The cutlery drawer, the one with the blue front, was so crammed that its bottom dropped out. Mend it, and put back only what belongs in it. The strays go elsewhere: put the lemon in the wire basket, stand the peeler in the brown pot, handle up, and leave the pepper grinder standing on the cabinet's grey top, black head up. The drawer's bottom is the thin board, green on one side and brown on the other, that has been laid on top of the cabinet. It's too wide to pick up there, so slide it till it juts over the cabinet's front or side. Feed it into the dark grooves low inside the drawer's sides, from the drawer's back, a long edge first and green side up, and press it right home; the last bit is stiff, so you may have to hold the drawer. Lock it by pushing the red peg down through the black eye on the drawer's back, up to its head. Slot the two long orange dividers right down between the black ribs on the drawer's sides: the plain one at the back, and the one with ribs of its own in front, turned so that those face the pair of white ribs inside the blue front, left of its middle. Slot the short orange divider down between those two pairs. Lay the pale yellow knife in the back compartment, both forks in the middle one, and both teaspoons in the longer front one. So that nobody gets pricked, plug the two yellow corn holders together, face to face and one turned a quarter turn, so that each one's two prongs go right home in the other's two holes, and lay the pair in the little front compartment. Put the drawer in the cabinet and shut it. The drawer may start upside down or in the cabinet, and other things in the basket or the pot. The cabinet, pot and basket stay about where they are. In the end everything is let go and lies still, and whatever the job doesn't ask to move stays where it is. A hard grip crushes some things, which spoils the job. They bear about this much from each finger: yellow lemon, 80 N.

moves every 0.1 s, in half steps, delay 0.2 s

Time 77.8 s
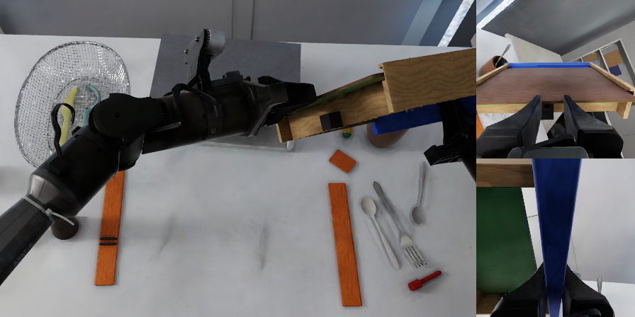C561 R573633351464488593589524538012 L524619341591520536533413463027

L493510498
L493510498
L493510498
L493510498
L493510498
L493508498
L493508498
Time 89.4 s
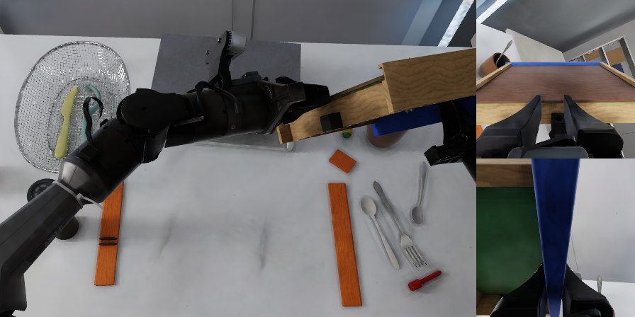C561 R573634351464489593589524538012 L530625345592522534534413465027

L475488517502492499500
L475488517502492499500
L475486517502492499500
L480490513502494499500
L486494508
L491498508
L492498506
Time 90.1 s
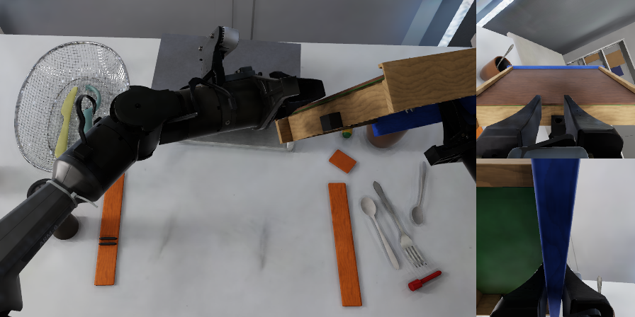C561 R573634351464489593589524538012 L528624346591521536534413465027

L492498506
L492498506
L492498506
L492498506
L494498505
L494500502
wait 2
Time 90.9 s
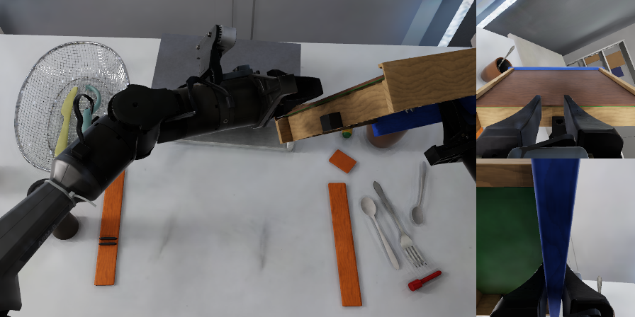C561 R573634351464489593589524538012 L527624346591521536534413465027

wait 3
L503498503
L505500503
L511500507
L513502510
L514502512
L516506513
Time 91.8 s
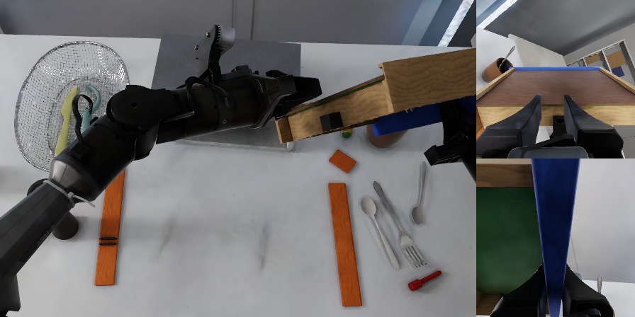C561 R573634351464489593589524538012 L527624347591521536534413464027

L518506513
L519506511
L522506511
L522506511
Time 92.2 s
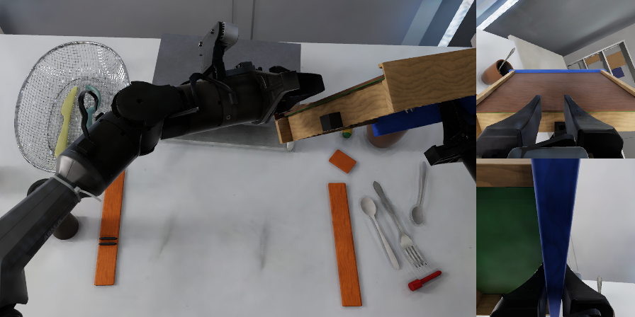C561 R573634351464489593589524538012 L528624348591521537534413464027

L520506509
L520508509
L522508511
L520506509
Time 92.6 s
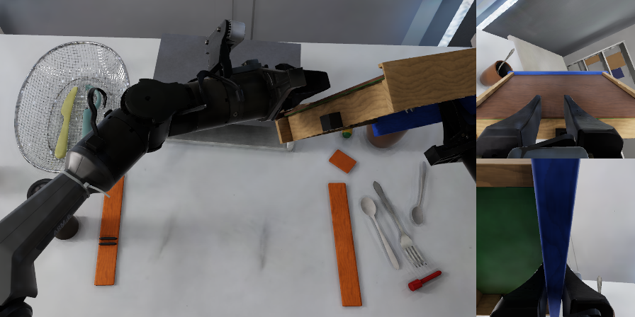C561 R573634351464489593589524538012 L530625350591521537534413465027

L520506509
L520506509
L520506509
L522508508
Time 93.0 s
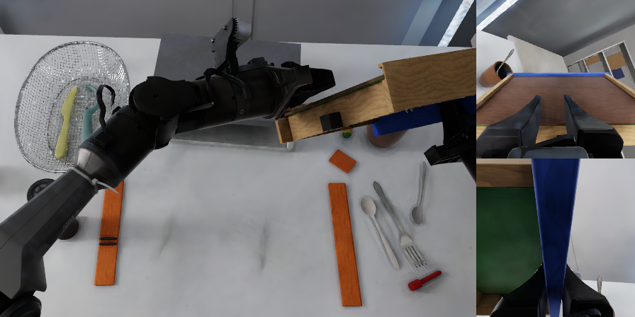C561 R573634351464489593589524538012 L532626351591521537534413465027

L523508510
L520508509
L520506509
L520506509
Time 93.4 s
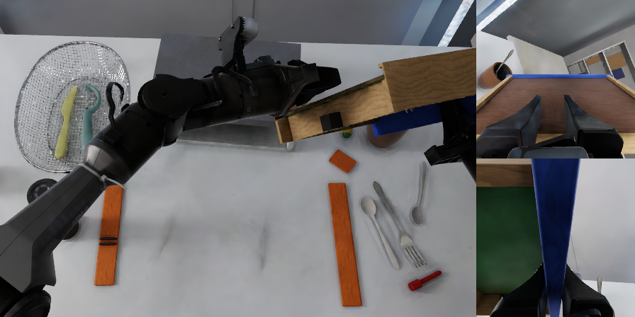C561 R573634351464489593589524538012 L534626353591521537534413465027

L520506509
L522508508
L522508508
L519506508
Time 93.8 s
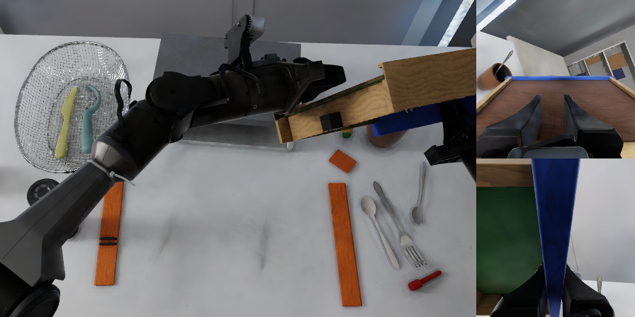C561 R573634351464489593589524538012 L536627354591521537534413465027

L518506506
L515504506
L512504503
L511504501
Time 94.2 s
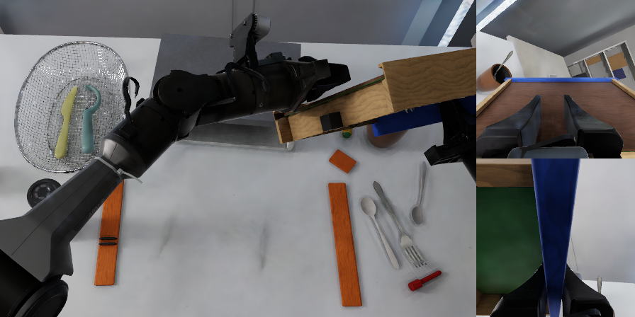C561 R573634351464489593589524538012 L538628355591521537534413465027

L510502500
L508502501
L508502501
L508502501
L508502501
L508502501
L508504501
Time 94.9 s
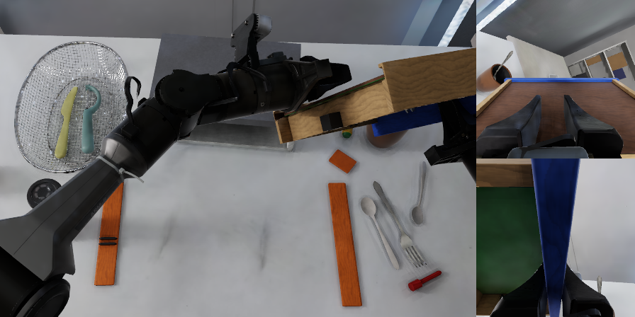C561 R573634351464489593589524538012 L538628356591521537534413465027

L506502501
L504502499
hold
hold
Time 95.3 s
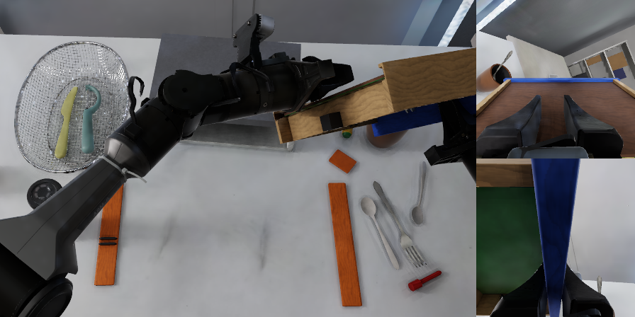C561 R573634351464489593589524538012 L539628356591521537534413465027

L495500497
L485498494
L466494486
L454488481
L455484482
L462484484
L469490484
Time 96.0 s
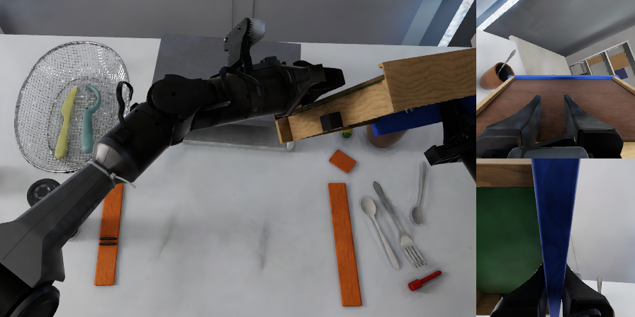C561 R573634351464489593589524538012 L535628354590522538536413465027

L472494484
L473494486
L477494488
L481494489
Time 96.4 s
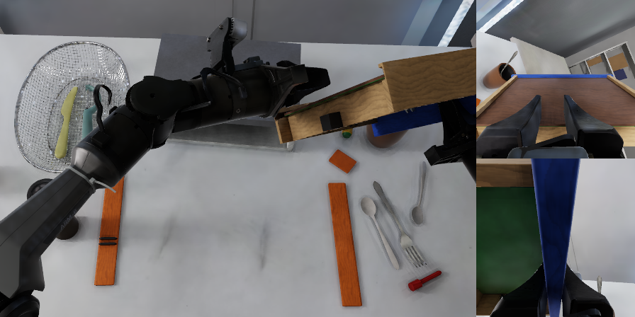C561 R573634351464489593589524538012 L530626352590521538535413465027

L483494488
L483494488
L483494488
L487494490
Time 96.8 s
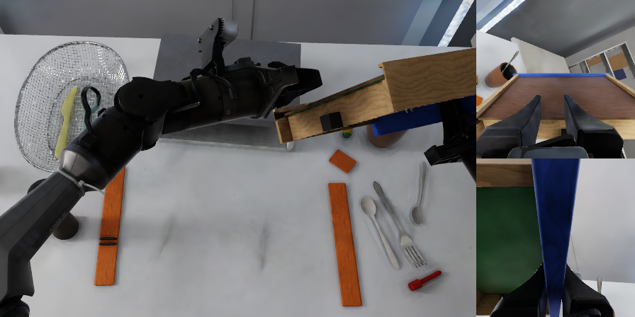C561 R573634351464489593589524538012 L527626351590521538535413465027

L491496492
L495498494
L495500494
L495500494
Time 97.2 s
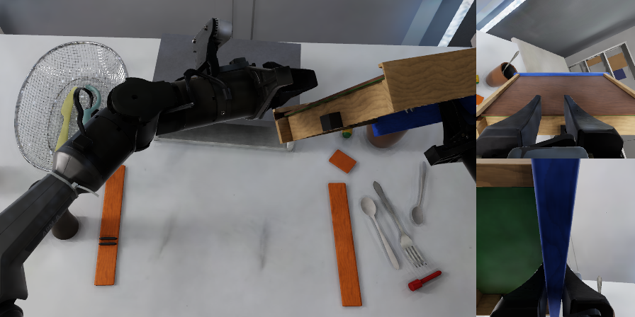C561 R573634351464489593589524538012 L526625350590521538535413465027

L495498494
L496498495
L496498495
L495496494
L496496495
L496496495
L495496494
L495496494
L496498495
L496498495
L496496495
L496498495
L496496495
L496498495
L496498495
L496498495
L496498495
L496498495
L496498495
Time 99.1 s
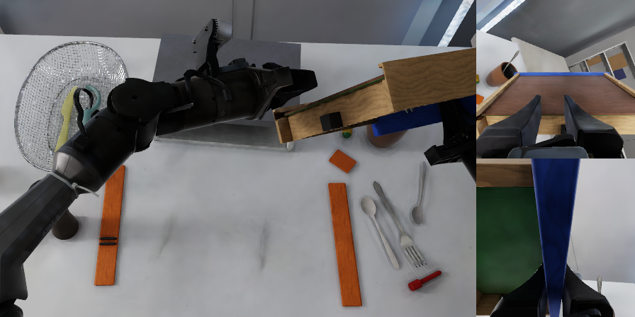C561 R573634351464489593589524538012 L526625350590521538535413465027

L497498497
hold
hold
hold
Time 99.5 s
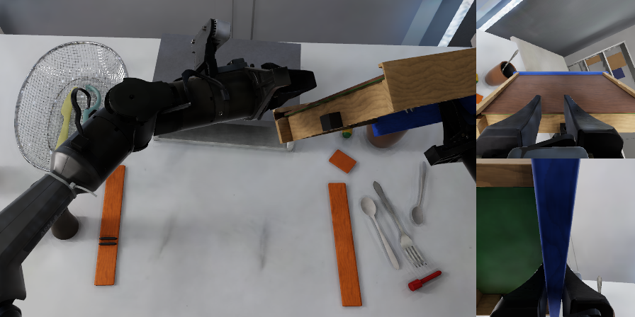C561 R573634351464489593589524538012 L525625350590521537535413465027

L500498497
L501498494
L504498492
L507498487
L510498487
L513498484497500500500
L515496483
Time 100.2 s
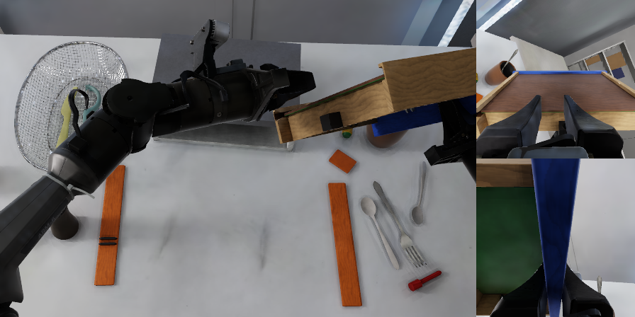C561 R573634351464489593589524538012 L525624349591521537534413465027

L513498484
L512500486497500500500
L510500487
L511500488
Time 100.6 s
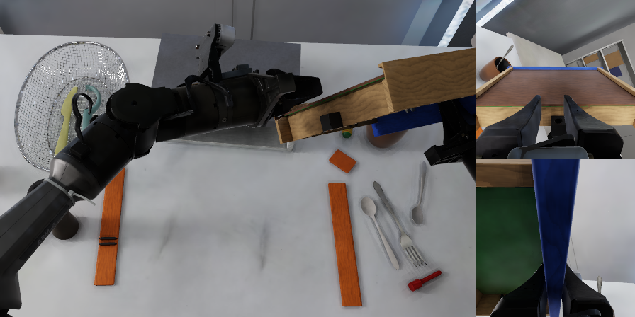C561 R573634351464489593589524538012 L527623346591520535533412465027

L513500487
L515502493
L516504497
L517506505
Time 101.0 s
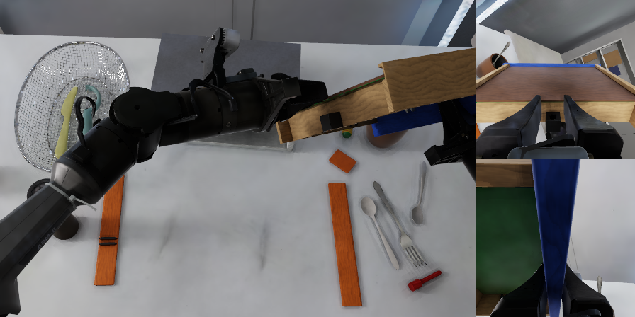C561 R573634351464489593589524538012 L529623344592520534532412466027

L519508511
L518508513
L517508515
L520508515
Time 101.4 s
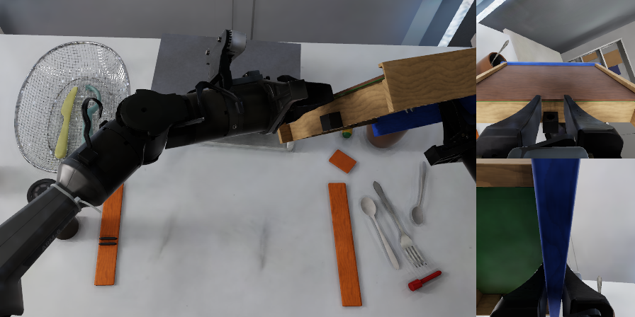C561 R573634351464489593589524538012 L530623344592520534532412466027

L518506513
L518508513
L520508515
L520508512
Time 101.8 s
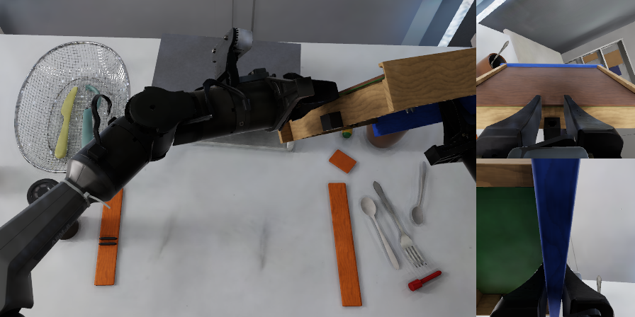C561 R573634351465489593590524537012 L532624345592521534533412466027

R496496498 L521508514
R493496498 L521510514
R490496498 L521510514
R488496497 L524512514
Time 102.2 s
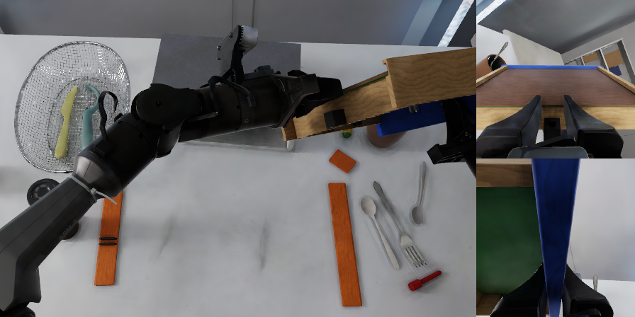C561 R575634351467490594590525535012 L534624347592520534532412466027

R486496496 L526514513
R483494495503494500490 L524516511
R478494495504492499490 L526516513
R475494494504492499490 L527516514
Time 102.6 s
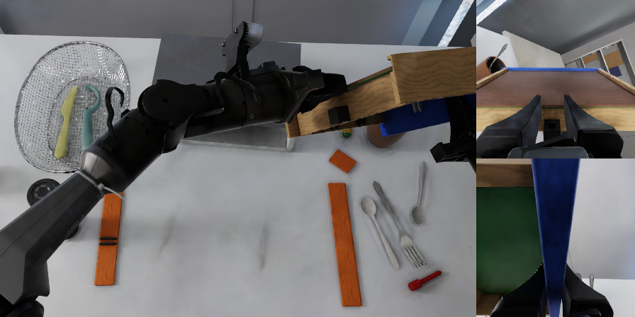C561 R576634352469490595591525533012 L535624348592520535532412466027

R474492493504490499490 L527518512
R471492493504488499490 L527520512
R467492491506486498490 L530522512
R464490490506486498490 L529520510
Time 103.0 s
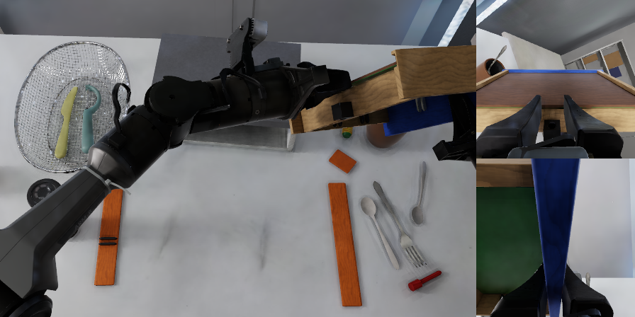C561 R578635352471491595592526530012 L537624350592520535532412465027

R461490490506484498490 L525520508
R458488490506484498490 L523520507
R456486489509482498490 L522518505
R456486489509482498490 L521518504
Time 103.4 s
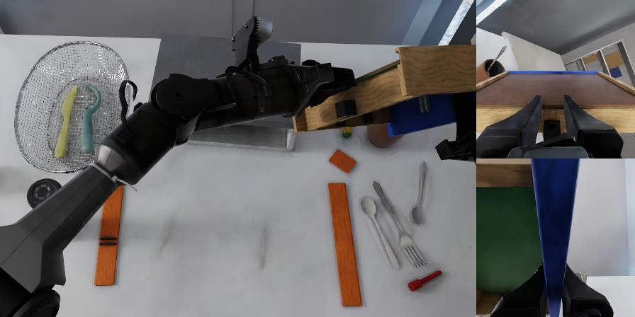C561 R579635352473492596592527528012 L538625351592520535532412465027

R453486489509482498490 L521518504
R453484489509482498490 L520518502
R453484489509482498490 L520518502
R453484489509482498490 L520518502
R453484489509482498490 L520518502
R453484489509482498490 L520518502
R453484489507482497490 L509516498
R452484488507482497490 L499514496
R453484489509482498490 L476510489
R456484489509482498490 L455504482
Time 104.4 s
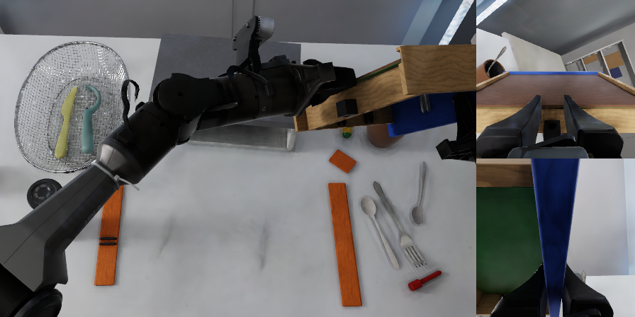C561 R579636353473492596592527528012 L538625351591520535533412465027

R463484489509484498490 L438498480
R475488492504490499490 L429496482501500504500
R491496495 L424498482504500512500
L421504479505502519500
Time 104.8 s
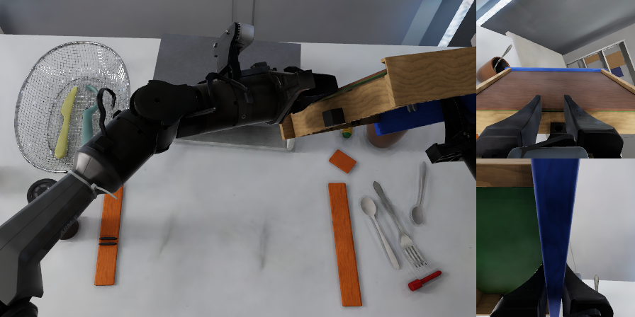C561 R573634351465489593590525536012 L531625348591521535534412466027

R503502503498502504490 L420520477508502529500
R502504509493504508490 L420534477509502537500
R502506509493504508490 L442530485507500531500
R504514517487510518490 L442534485506500533500
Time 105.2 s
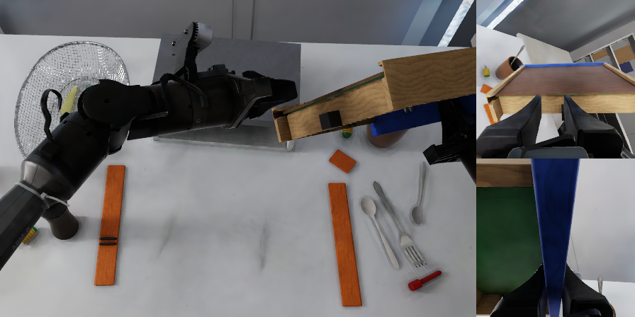C561 R572634351464489593589525538012 L517625345589529536542417462027

R503520526481514528490 L433538484507500538500
R509520524482514525490 L443532489505500532500
R506526523478514528490 L437534489506500533500
R503532526475512530490 L432538485508500535500
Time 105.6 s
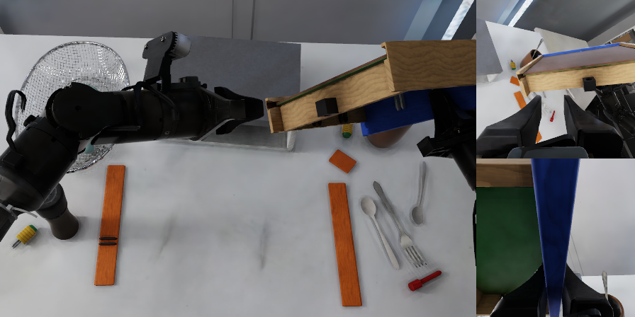C561 R571635354468491594587535533012 L508629341583543536556428458027

R503528523480512526490 L443532489507498531500
R499532521478512528490 L437532489508498532500
R493536521475512530490 L430536487509498537500
R495532517479510525490 L441530491507498531500
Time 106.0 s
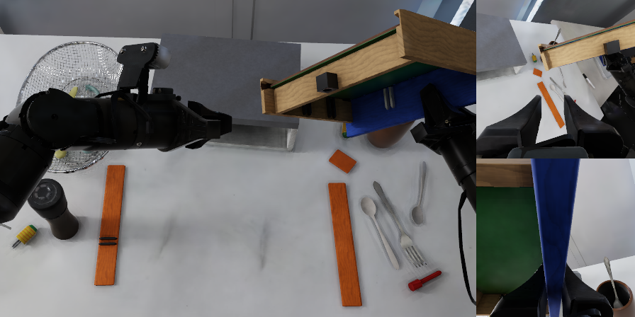C561 R570639357474498597583551523012 L498634339575555537566441454027

R494536515477510526490 L436532490508498535500
R488540514476510527490 L429534488509498537500
R490532513480510523490 L438530490507498531500
R488536510479510525490 L436530490508500532500
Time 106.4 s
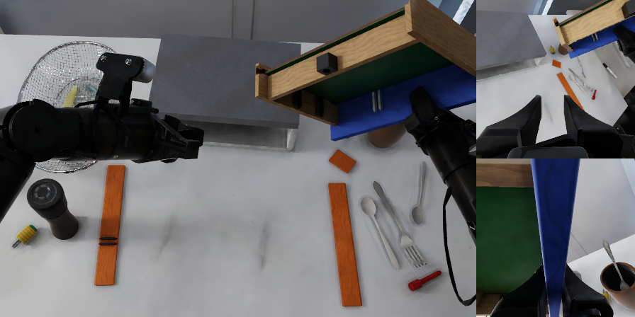C561 R568644359479506598576564512012 L488638336564566540575456451027

R481538508476510527490 L430534489510500538500
R485532507479508522490 L440528492508500532500
R481536505478508523490 L434530491509500534500
R476540502476508524490 L427530489510500538500
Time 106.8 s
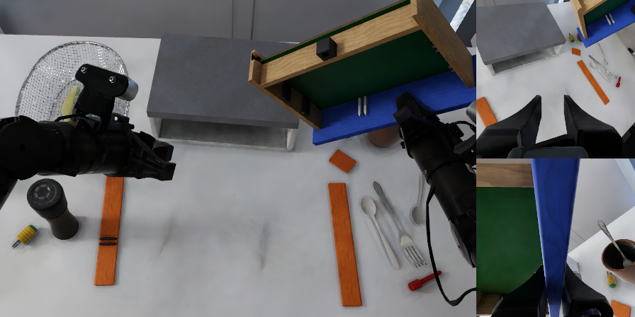C561 R564649360483516597566575499012 L478643333552574543582472449027

R480534501479506519490 L438526490509500531500
R475536497478506520490 L434528491509500534500
R468540495475506523490 L427530489510500538500
R475532497479506519490 L438524493511500532500
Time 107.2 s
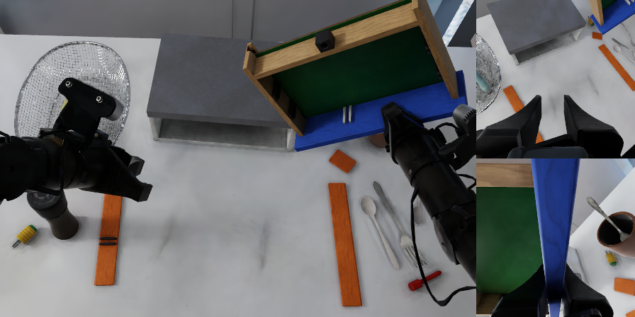C561 R561656360485527595555582486012 L468647331538580546584489447027

R470538491475506520490 L434524494512500534500
R463546486472508523490 L428526494513500536500
R471534490478506515490 L444518501511500527500
R466538483475506517490 L457512504510498522500
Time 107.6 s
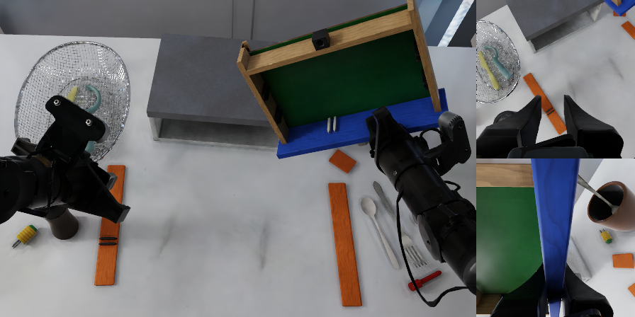C561 R556662358485538591543586471012 L458652327524584548584507446027

R460542478473504517490 L469506507511498517500
R451550470468506521490 L478502508509498511500
R444554465463506522490 L488498510507498505500
R462538474474504513490 L496496511
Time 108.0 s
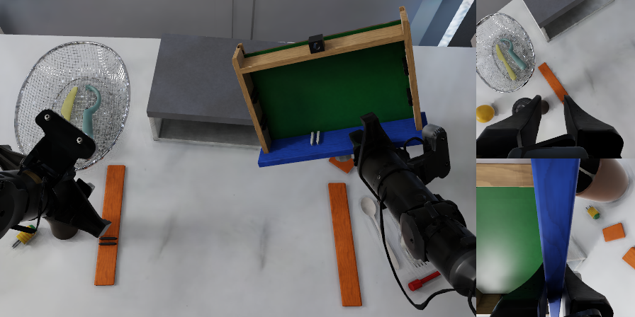C561 R550669355483550585529585456012 L450655326513585551582519446027

R461536470475502510490 L499496511
R458536467473502511490 L499496511
R463530473478502508490 L500496510
R458534464475502507490 L499498508
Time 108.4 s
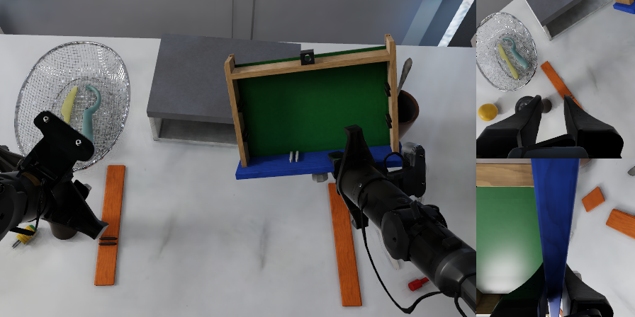C561 R542676349479562575515578440012 L450655326512585551582520446027

R455538457471502505490 L499500506
R466532463477500503490 L498500504
R463534458474498503490
R460536450473498504490
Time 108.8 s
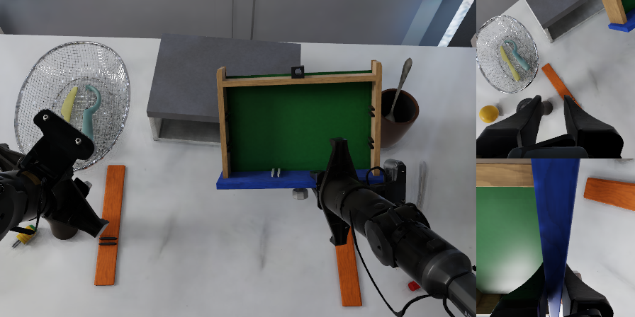C561 R535681343476572566505568427012 L450655327513584552582521446027

R464532455473498504490
R463532448471498505490
R459532443468498505490
R465528446473498504490
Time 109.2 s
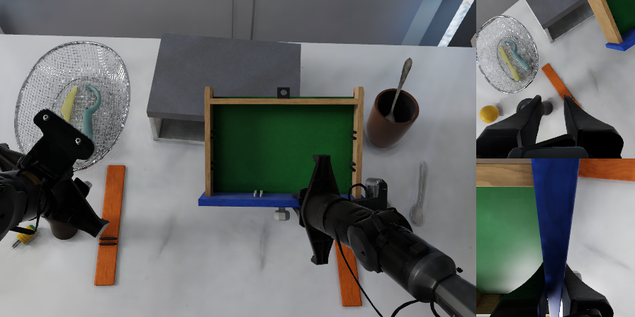C561 R528686335473579554499556417012 L450655327513584552582521446027

R464528442471498503490
R462530433468496502490
R468528438470496501490
R468528431467496501490
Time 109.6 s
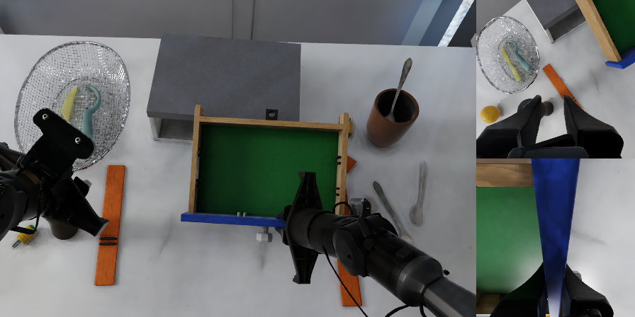C561 R521689327469585542493542409012 L450654327512584553582521447027

R467526427467496501490
R469524430469494499490
R475520433470494498490
R481518441475492497490
